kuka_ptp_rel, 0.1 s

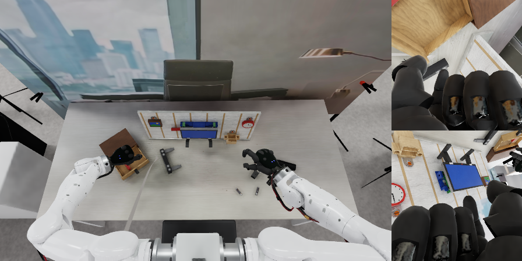R joints -52 7 10 -124 -8 -12 -35, 358 -206 279, 5 85 -52, -99 -2 -14, 24, tips -18 -132 192, -8 -160 191, -19 -118 105, -9 -115 98, 5 -116 88. L joints -119 23 149 -70 84 -25 50, 446 318 96, 9 -26 -96, 68 -69 25, 24, tips -18 139 199, -12 165 191, -13 122 113, 1 121 103, 13 122 91. Camera 22 -5 1233, 45 1 -89, -2 -100 -2

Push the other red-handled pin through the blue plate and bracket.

R: GRIP(24.9)
L: PTP_REL {A1 -1.02, A2 0.47, A3 0.53, A4 1.33, A5 0.92, A6 -1.40, A7 0.75}
L: GRIP(25.4)
